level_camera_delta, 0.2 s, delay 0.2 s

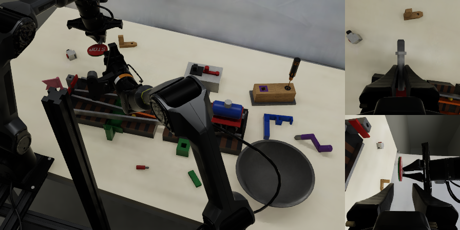R -184 784 835, -42 21 89, -3 -98 21, 31. L -224 806 956, 9 97 25, 99 -7 -7, 12. Camera 960, 0 78 63, 100 0 0

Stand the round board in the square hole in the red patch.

R480511513506498498499 L500500500500500500488
